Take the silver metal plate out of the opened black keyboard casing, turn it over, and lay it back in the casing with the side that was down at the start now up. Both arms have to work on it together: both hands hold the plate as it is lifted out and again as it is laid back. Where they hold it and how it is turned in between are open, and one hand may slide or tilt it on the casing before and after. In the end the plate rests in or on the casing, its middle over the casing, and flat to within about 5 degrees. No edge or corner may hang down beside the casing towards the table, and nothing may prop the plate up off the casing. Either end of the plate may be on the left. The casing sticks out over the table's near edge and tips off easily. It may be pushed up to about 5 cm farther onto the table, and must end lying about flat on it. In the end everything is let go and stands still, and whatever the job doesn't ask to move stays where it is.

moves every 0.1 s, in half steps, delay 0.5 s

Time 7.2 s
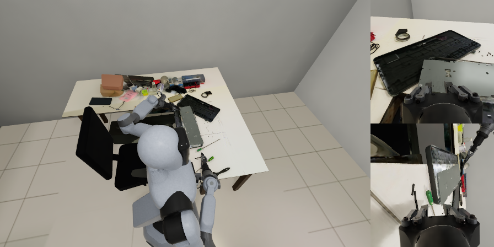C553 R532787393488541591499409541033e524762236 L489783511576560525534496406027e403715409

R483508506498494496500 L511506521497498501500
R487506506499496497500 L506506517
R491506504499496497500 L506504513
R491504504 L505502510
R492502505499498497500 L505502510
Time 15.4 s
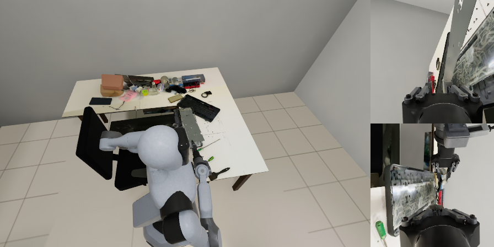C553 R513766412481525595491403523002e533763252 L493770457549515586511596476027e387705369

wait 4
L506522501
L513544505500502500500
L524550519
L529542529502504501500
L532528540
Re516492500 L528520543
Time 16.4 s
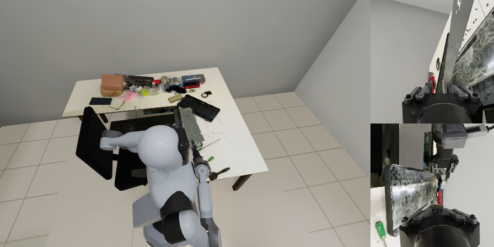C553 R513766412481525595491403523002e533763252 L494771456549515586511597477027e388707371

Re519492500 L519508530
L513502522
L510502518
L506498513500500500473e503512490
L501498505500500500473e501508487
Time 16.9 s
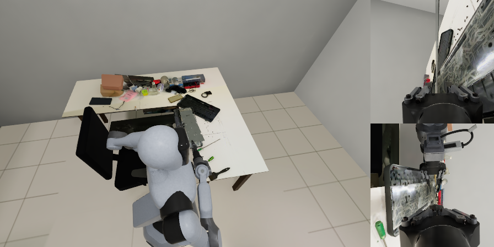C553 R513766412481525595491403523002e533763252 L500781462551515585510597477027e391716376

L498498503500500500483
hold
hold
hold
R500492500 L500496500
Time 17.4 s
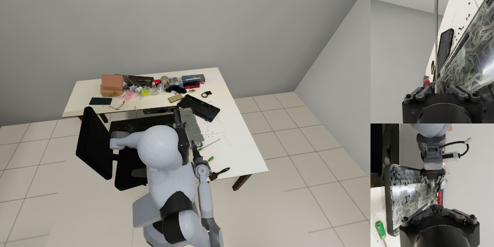C553 R513766412481525595491403523002e535762252 L503782467551515585509597477010e393720379

R500484500 L500486500
R500462500 L500466500
R501446503 L499448502e489478484
R501458503e518492509 L501456503e493488484
R501480503e514494504 L499478502
R500494500 L499494502
R500494500 L499496502
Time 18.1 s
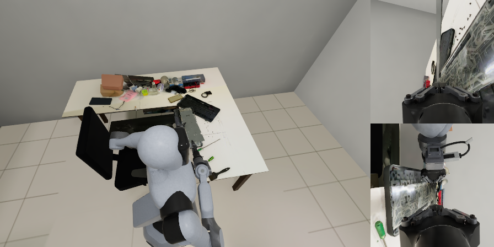C553 R513765412480525595491403524002e536761252 L502780467551516584509597476002e393719378

R500494500 L499496502
R502496501 L500496500
R502496501
hold
hold
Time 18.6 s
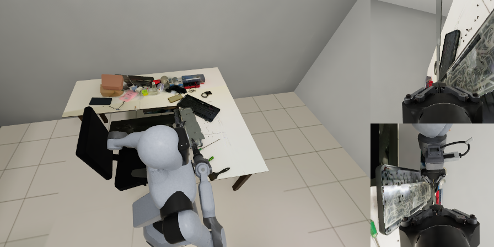C553 R513759412480525595491403524002e538760254 L502775467552516584509597476002e391716377

hold
R515494507502508513499 L524490510502508513499
R531492511503518525499 L550480518502516527499
R537490515504522533499 L563472524504520533499
R536490514504520533499 L561472523504520533499e510470573
R537490515504520533499 L562472521507520532499e515474568
R539490516507518532499e479510508 L561470523507518532499
R539490516508518533499e483508509 L564472522507518532499
R539492516507518532499 L565472520507518532499e533472578
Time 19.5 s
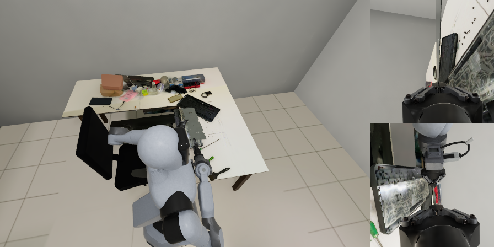C553 R517759413485522596504403523002e535762254 L509772469555521581496597477002e392712385

R539492516506516534499 L563474519508518533499e536482568
R541492517507516535499 L563472519508516533499
R544492517510516534499 L564472517508516533499
R542494516507516535499e491504515 L561474515508516533499e557478572
R541494513507514535499e501500514 L559478514510514534499e560490564
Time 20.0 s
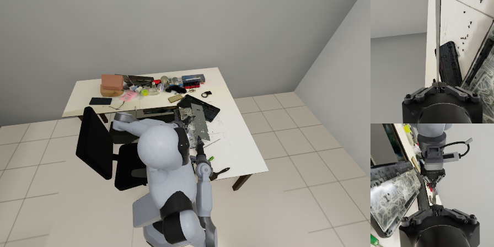C553 R527756417497515599535408515002e527765255 L525766474560535572464592485002e398703407

R543494514508512533499 L559478514510512534499
R543494514510512534499 L560478513509512536499
R541496513509510536499 L554482511509510536499e580478562
R539498512509508536499e503500514 L549484511509510536499e584482555
R538498511509508536499e514496511 L548484510509508536499
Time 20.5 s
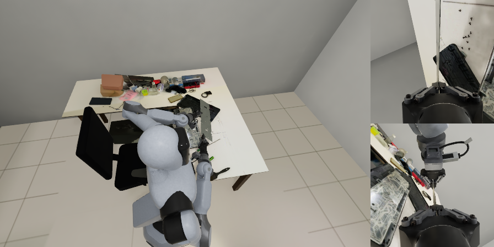C553 R536754421506509599564423503002e520768259 L539760478556548567437578497002e411696426

R537498508507508535499 L544486508509506536499
R534500509507506535499 L543486507509506536499
R533502508506504536499e507498511 L535490507508506537499
R531504507506502536499e519496507 L530492504508504537499
R527504505506502534499 L526492504508502537499
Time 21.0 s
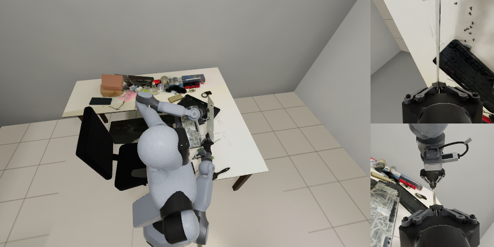C553 R545752424513504599585447491002e517769263 L552755481545559567416554509002e431691441

R526504504506502536499 L524494503507502539499
R521506503505500538499e511496504 L515498502507500539499
R520508502503498537499e524494498 L511500502505498538499
R514508499500498535499 L503506502504498540499
R510510499502498536499 L499506502504498540499e594448487
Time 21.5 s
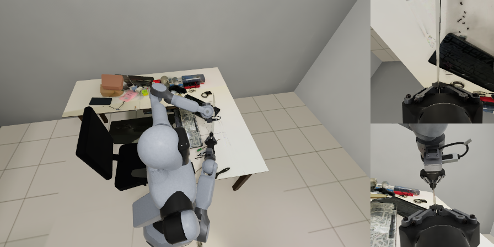C553 R552751426515502599596478486002e518768266 L561753483527566570404523515002e455681450

R504510500501496538499e512498500 L490508501501496540499e591444480
R504510500501496538499e524494496 L486504503501496540499
R500510500498496534499 L483506501502496539499
R496514500499496537499 L478508501501496540499e594442456
R491512499498494538499e506498501 L471510501500496539499
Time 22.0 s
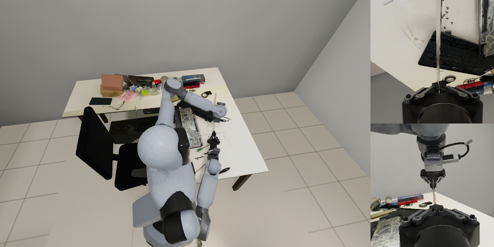C553 R556750426514503599598511486002e519768268 L564752483504568573402490514002e478671451

R488514500496494537499e515496498 L469510500500494539499
R484516500493494535499 L463514499497494540499e580474452
R480516498493494535499 L462514498497496540499
R475514499493496538499e496500502 L456514499495496539499
R471518499492496537499e509498496 L453518497493496538499
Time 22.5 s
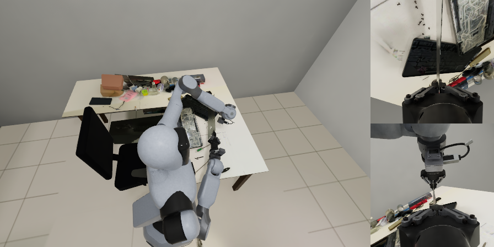C553 R555750426508506599589544490002e518768269 L560755483478565573410457511002e501659443

R466518498491494534499 L448520497493494538499e563504456
R466518498490494536499 L445520498492496540499e563510454
R461516500489496538499e511498497 L443518498491498539499
R458516500488496535499e517496494 L440520499491496539499
R454518498487496534499 L436522494489496538499e546530467
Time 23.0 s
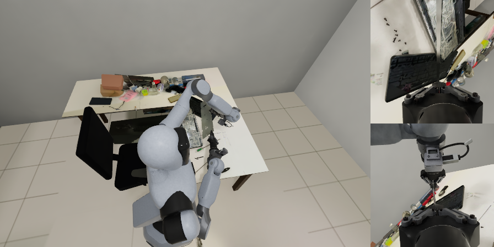C553 R550751425500512599570571491002e519768270 L550759483454557569429431510002e518655433

R452518499486496536499 L438522495490498536499
R451516501485498533499e514496499 L437518497489500533499
R456516499489498526499e519494495 L445518498490500529499e531528476
R465516500490498520499 L457512498493500524499e533522468
R481514500495500513499 L478502501496500514499
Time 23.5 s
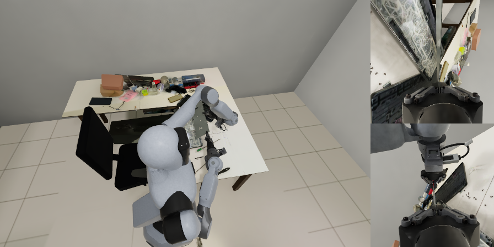C553 R541753425491520598545588486002e521768270 L535766481435544561455412515002e530660425

R483510501496500511499e529492490 L482500503497500512499
R481510500495500513499e543488486 L480502502497502512499e526510469
R479514499492498509499 L478506498496502511499e533510461
R484508500495500509499 L482496503498502511499
R486508501498500508499e534488490 L485496502498500511499
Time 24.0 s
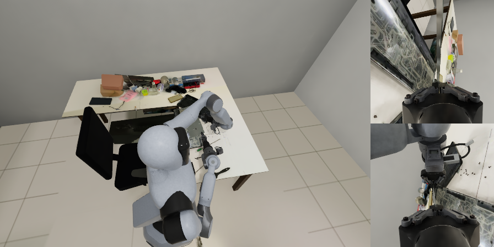C553 R531755425484527595524594477002e523767271 L522771479425533557476406523002e538667419

R486510501498500508499e546482486 L486498503499500509499e523510469
R489512498 L490500501499500506499e528510461
R490508501497500505499 L491494504500502507499
R488508500496500507499e526488495 L489496503498502508499
R491508499497500505499e537482492 L491496504499502506499
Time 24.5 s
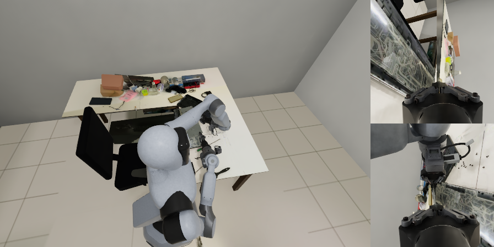C553 R528756425482529594515595474002e527765270 L517773479422529556484405527002e542670414

R496510500 L496496502e510504483
R497510501 L499494502e510502483
R498508499 L500490504
R498508499 L500492504
R498508499 L501492503
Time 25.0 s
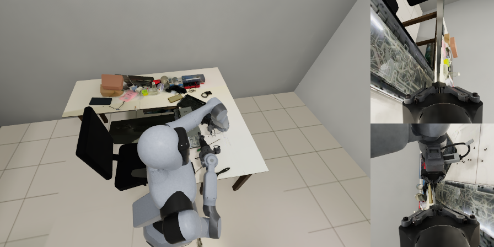C553 R526756425481530593511595471002e534763269 L514774479421527555488405529002e545672410

R500508500 L501494503
R500506500 L501496503
R500508500
R500506500
R500506500
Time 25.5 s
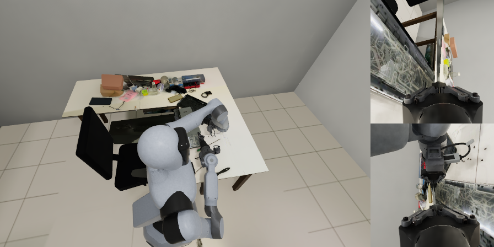C553 R525756425481530593511595471002e537761268 L514774479421526555489405529002e546673409

R500506500
R500506500
R500506500
R501504498
R501504498
R500504500
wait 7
R500514500 L500510500
R501524498 L500522500
R501528498 L501526498
R501528498e523488488 L501526498
R501522498e531484488 L501520498
R501518498 L502518497
R501514498 L501512498
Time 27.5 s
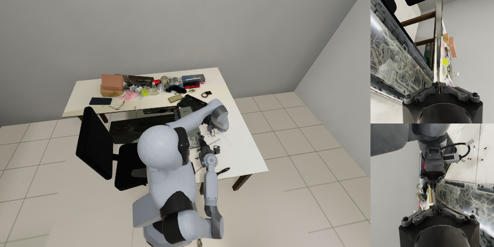C553 R525757425480530593511595472002e537761268 L514775479421525556490405529002e546674408

R501510498 L502512497e506510490
R501506498e517490494 L502510497499498497521e506506490
R501504498e516490496 L502508497499498497521
L501508498499498497516
R501486503 L499510495498498496505
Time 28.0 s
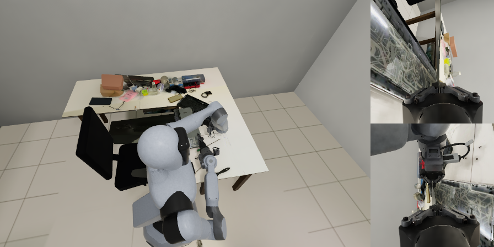C553 R525762425480530593511595472002e540760266 L514779479421525556491405529002e547678408

R501484503 L499510495
R501486503 L498508496
R501488503 L497506498
R501490503 L508498491
R502492501 L516490484
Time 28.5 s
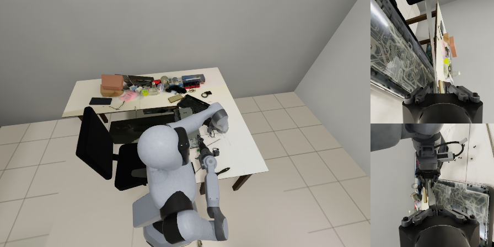C553 R525765424480532593511595470004e542759265 L514779480421524556491404528021e548679407

R502494501 L535484477
Re522486499 L546484469
R502510497e521486492 L552482468
R503524490502500501498 L552478471
R503544488497500501514 L545468476
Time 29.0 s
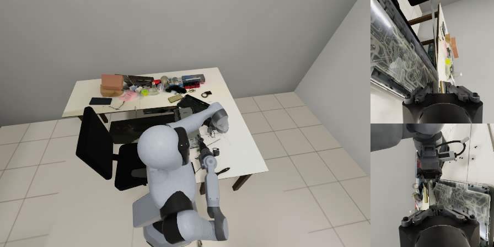C553 R525764424480531593511595470003e542759265 L515779478421526555489405529022e548678407

R505562487491500499500 L538460479
R504566489488500497500 L529452482
R501566491488500497496 L523448486
R500564493489500498500 L515444490
R501562494489500498500 L511442493
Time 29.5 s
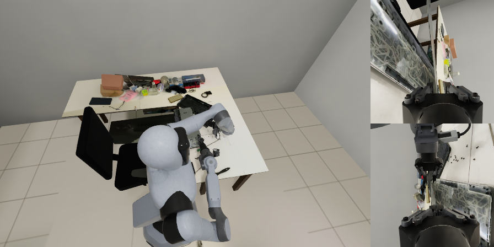C553 R525765424481529594510595472003e544757264 L524774471420525555490405529022e550675402

R500554496491500499506e509494505 L505464496
R498550499491500499505 L501486498
R500538500494500499506
R501528503496500500500
R500510496497500501507
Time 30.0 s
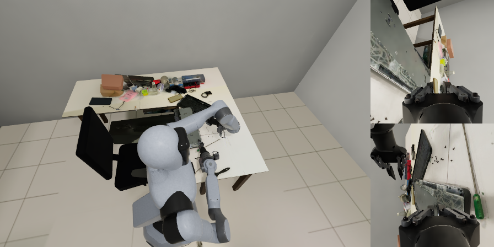C553 R527781421482539590513592463009e544758263 L530762468421526555489405529022e550666399

R499498490500500500505
R501492482
R503496479 Le506504490
R504498474 Le506504490
R502496473e512490472
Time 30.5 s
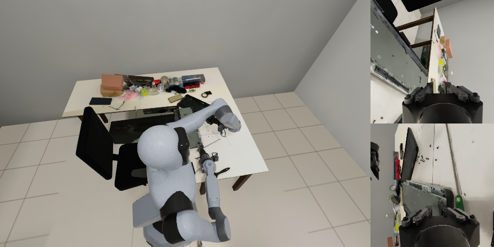C553 R527791421482544588513589457017e545757263 L531759467421526555489405529022e550663398

R503488460e513488459
R509484447
R506474450
R503468464
R498466476
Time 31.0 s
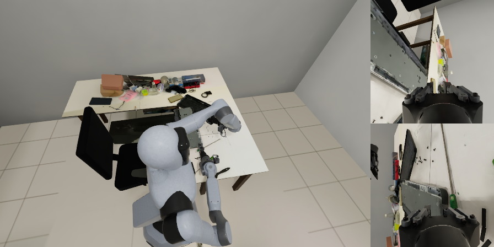C553 R529791416483545588514589457022e545756259 L531758467421526555489405529022e550663397

R499480486
R499484490
R500484493
R502482492
R500484493
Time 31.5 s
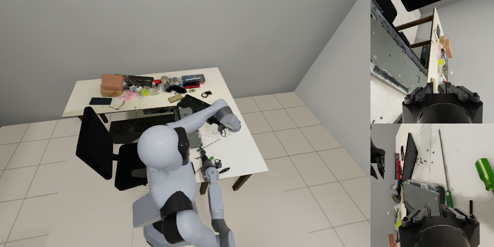C553 R530786405483544588513590458022e547754249 L531758467421526555489405529022e550663397

R500488493
R500488493
R501488494
R501488494
R500492496
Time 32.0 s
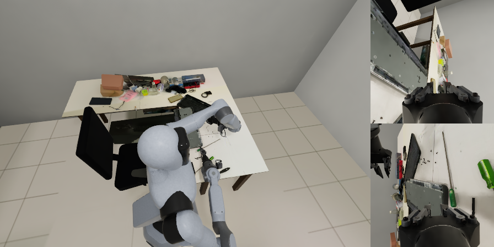C553 R530781403482544588514590458022e548753246 L531758467421526555489405529022e550663397

hold
hold
hold
hold
hold
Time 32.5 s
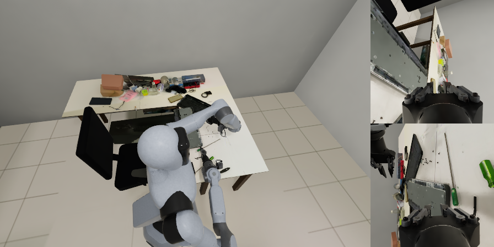C553 R530779402482544588514590458022e549752245 L531758467421526555489405529022e550663397

hold
hold
hold
hold
hold
hold
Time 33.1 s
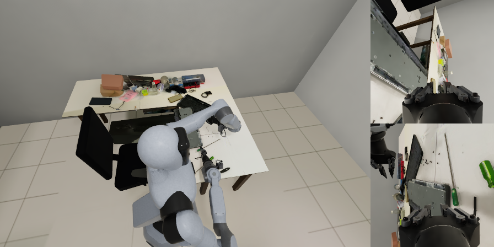C553 R531778401482544588513590458022e549752245 L531758467421526555489405529022e550663397

hold
hold
hold
hold
hold
